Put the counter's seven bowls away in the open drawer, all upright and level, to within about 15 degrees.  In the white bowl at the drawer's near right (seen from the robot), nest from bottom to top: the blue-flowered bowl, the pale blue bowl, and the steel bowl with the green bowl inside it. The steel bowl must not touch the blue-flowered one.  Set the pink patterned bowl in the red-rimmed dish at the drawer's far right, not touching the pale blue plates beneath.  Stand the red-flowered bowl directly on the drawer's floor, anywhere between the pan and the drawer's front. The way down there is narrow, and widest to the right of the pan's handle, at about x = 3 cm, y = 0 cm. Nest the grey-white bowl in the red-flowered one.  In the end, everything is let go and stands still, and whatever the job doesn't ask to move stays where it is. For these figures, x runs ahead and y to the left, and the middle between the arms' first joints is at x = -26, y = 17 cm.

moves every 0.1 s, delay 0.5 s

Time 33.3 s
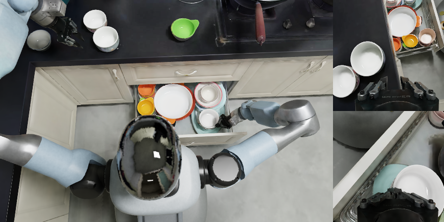C572 R574839331458590494440478577003e618688301 L415692380522596515488518402029e383623281

R503501501
R502501501
R502501501
hold
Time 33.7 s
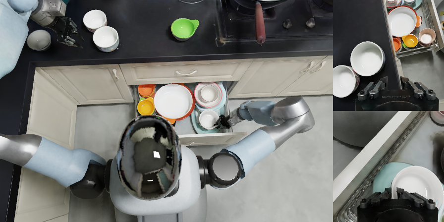C572 R573842332458590493440478577014e616690304 L415692380522596515488518402029e383623281

hold
hold
hold
R506490500500500500505
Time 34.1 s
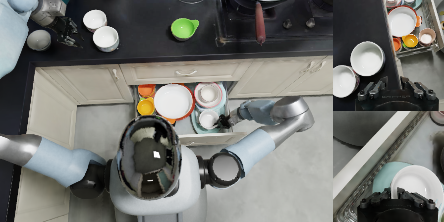C572 R574842332458590493440478577015e616689305 L415692380522596515488518402029e383623281

R511480500500500500505
R510462498500500500508
R505449495500500500505
R493437496
R483432498501501501500
R476429505
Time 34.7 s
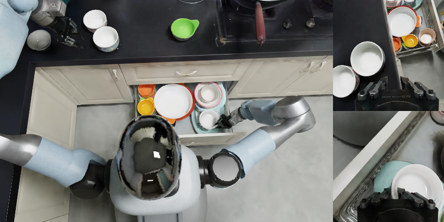C572 R576840332459591493440478577017e617687302 L415692380522596515488518402029e383623281

R475429510503501501500
R476431516503501500500e510520450
R474430518503501500500
R477431519503501500500
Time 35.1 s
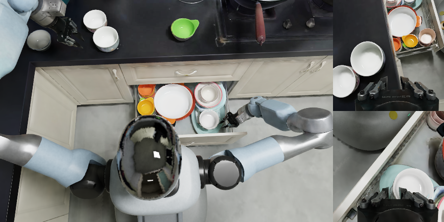C572 R579820329461592492440481578023e625678285 L415692380522596515488518402029e383623281

R478433516503501500500
R480433517503501499500
R480433516503501498500
R481433517503501498500
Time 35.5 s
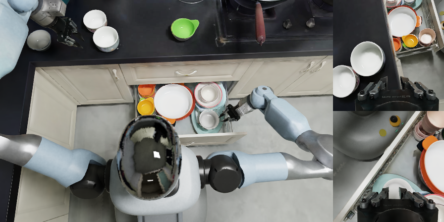C572 R572792332462592494442481579023e630680263 L415692380522596515488518402029e383623281

R481433516503501498500
R483434516503501498505
R483434516502501498505
R483434518502502497505
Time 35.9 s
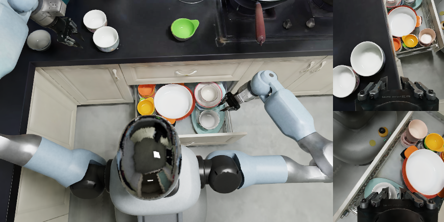C572 R564766338463593496444481581023e631682261 L415692380522596515488518402029e383623281

R482434520503503497500
R478437523503503497500
R476440526503504496500
R473449530503505495500
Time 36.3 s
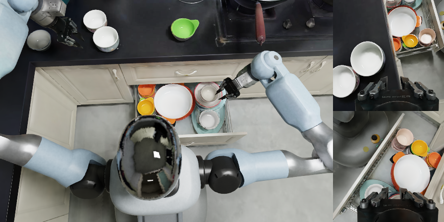C572 R557739344465594498446481582026e629673268 L415692380522596515488518402029e383623281

R472458532503506494500
R477474527503505495500e467454514
R483486521503504497500e472462506
R495494511501502498500
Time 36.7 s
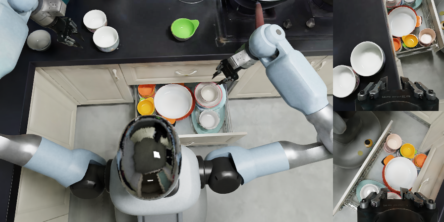C572 R548714352469595501448482584029e623657278 L415692380522596515488518402029e383623281

R499497504
hold
hold
hold
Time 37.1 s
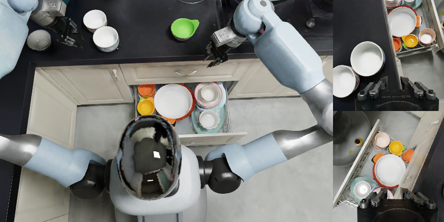C572 R537700363476597506453483587029e612638287 L415692380522596515488518402029e383623281

L504500502500497498500
L508500504499494496500
L513503507498489492500
L517505510497485490500
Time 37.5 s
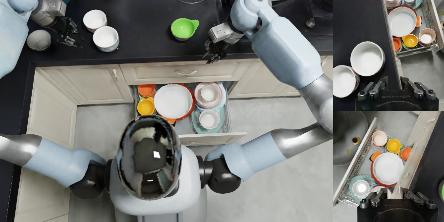C572 R537698365477597507454483587029e608634288 L415692380522596515488518402029e383623281

L519509510497482489500e504498504
L520512511497482489500e502499503
L517516507496483491500
L517517507496484490500
L514514505497489492500
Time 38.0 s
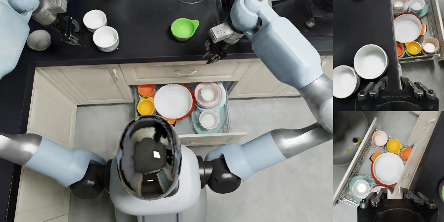C572 R537698365477597507454483587029e608634288 L420693382528595516502516401029e383623282

L510511503498492495500
L506506501499496497500
L502503499e504497500
Le505496501
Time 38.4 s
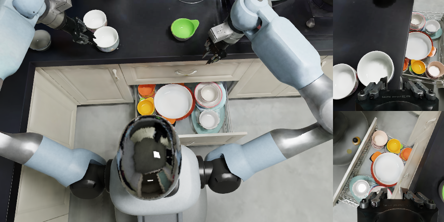C572 R537699365477597507454483587029e608634288 L428697386537591520529509405029e383624283

hold
hold
hold
hold
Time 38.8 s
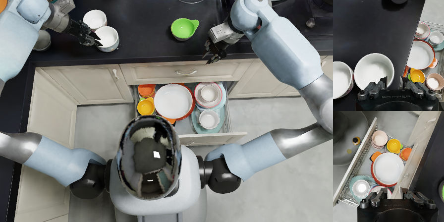C572 R537699365477597507454483587029e608634288 L431700388541588521539504408029e381625283

L504507502
L507515504
L513525504
L515528505
L514526503e508499513
L512522502e509498512
